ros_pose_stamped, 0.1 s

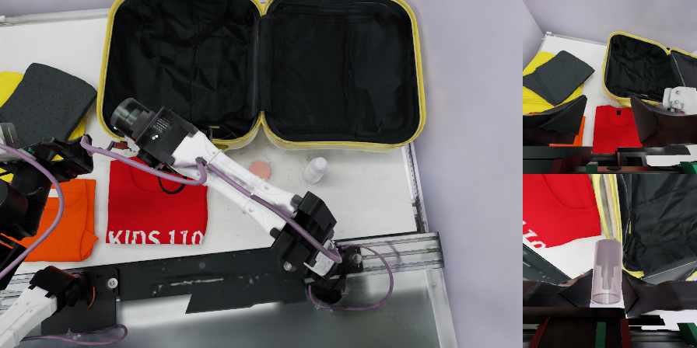R 269 -48 173, 25 5 -97, 92 -32 22, 48. L 294 207 254, 96 -7 -28, -1 -97 23, 91. Camera 66 -159 885, 20 -2 -98, -10 -100 0
right_pose: {position: {x: 0.2685, y: -0.0477, z: 0.1729}, orientation: {x: 0.804, y: 0.581, z: 0.114, w: 0.054}}
right_gripper: {position: 0.0485}
left_pose: {position: {x: 0.2942, y: 0.2066, z: 0.2536}, orientation: {x: 0.798, y: 0.064, z: 0.592, w: 0.094}}
left_gripper: {position: 0.0906}

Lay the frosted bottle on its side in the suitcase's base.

right_pose: {position: {x: 0.3112, y: -0.0198, z: 0.1944}, orientation: {x: 0.817, y: 0.537, z: 0.213, w: 0.000}}
right_gripper: {position: 0.0353}
left_pose: {position: {x: 0.2942, y: 0.2066, z: 0.2537}, orientation: {x: 0.798, y: 0.064, z: 0.592, w: 0.094}}
